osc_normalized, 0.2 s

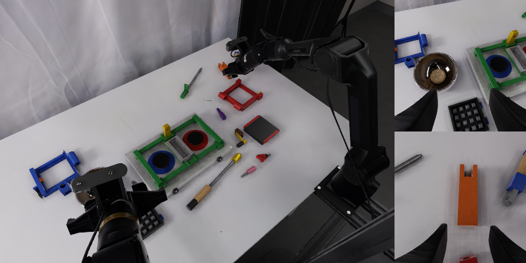R 545 -369 49, 59 -10 -80, -17 -99 0, 45. L 261 224 228, 74 -19 -64, -27 -96 -2, 55. Camera 0 227 697, 49 -37 -79, -60 -80 0

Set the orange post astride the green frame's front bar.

[0.038, -0.008, -0.059, 0.000, 0.000, 0.000, 0.11, 0.000, 0.000, 0.000, 0.000, 0.000, 0.000, -0.07]
